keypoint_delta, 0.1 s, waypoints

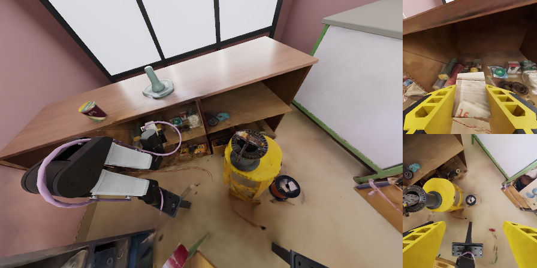R 413 251 72, 15 89 43, 94 1 -35, 94. L -363 463 382, -47 25 85, 88 15 45, 41. Camera 661, -15 80 58, 98 18 0

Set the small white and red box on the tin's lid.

R500500500496500502504500499 L467416470486495489557509530
